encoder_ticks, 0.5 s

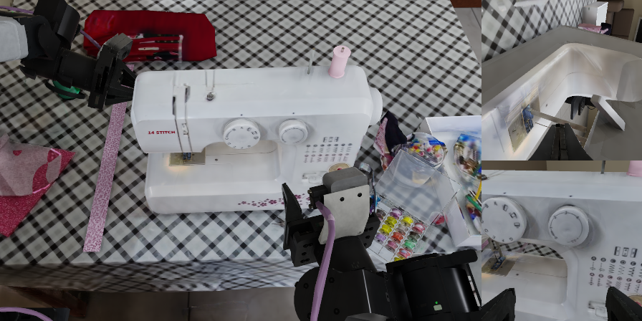R joints 92 79 45 -5 74 39, 149 -90 245, 95 25 -18, 25 -97 0, 56. L joints -10 118 86 -44 65 -17, 383 172 165, -7 -91 -41, 2 -41 91, 0. Camera -86 4 712, 51 -1 -86, 0 -100 1
3100,2952,2557,1987,2892,2495,56,1931,3393,3023,1544,2791,1853,0

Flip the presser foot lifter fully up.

3106,2956,2560,1992,2920,2486,56,1931,3393,3023,1537,2792,1853,0
